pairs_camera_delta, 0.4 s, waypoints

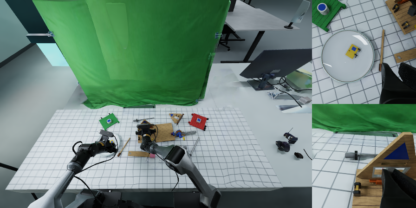R -82 170 973, -11 -41 90, 99 -11 8, 9. L -268 257 787, 19 23 96, 94 24 -24, 23. Camera 899, -1 -65 -76

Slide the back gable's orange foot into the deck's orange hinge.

R: position x=+13 y=-1 z=+0 rotation rx=+0.2 ry=-0.2 rz=-0.7 grip=-9 | L: position x=+0 y=+0 z=+0 rotation rx=+0.0 ry=+0.0 rz=+0.1 grip=+1
